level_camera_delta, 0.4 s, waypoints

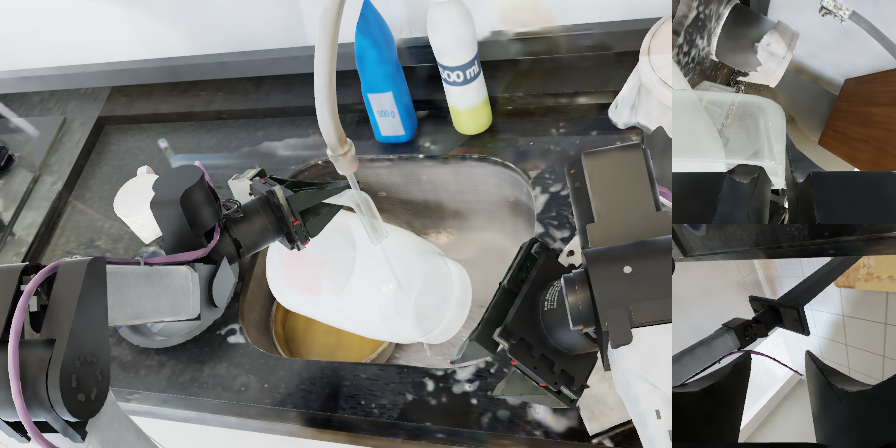R -54 612 301, -56 75 35, 62 66 -42, 44. L -192 673 576, 83 19 53, -9 -89 45, 8. Camera 847, -23 77 60, 96 29 0

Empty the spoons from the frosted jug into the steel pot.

R500501500499500500501 L485485526541504529492
